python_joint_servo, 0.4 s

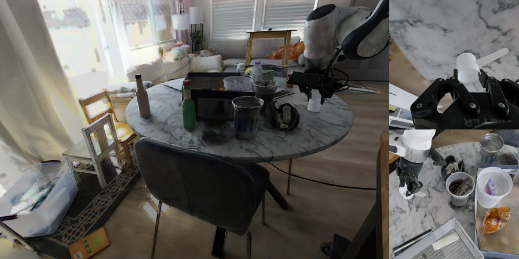R joints -36 14 3 -142 -63 152 124, 379 -297 46, -9 -43 -90, 98 -18 -1, 47. Camera 275 576 338, 58 -65 -49, -76 -65 -5
arm.servo_j([-0.629, 0.243, 0.050, -2.479, -1.092, 2.661, 2.156])
arm.gripper.move(0.047)

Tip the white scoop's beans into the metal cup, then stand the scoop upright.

arm.servo_j([-0.602, 0.250, 0.023, -2.474, -1.118, 2.682, 2.176])
arm.gripper.move(0.006)
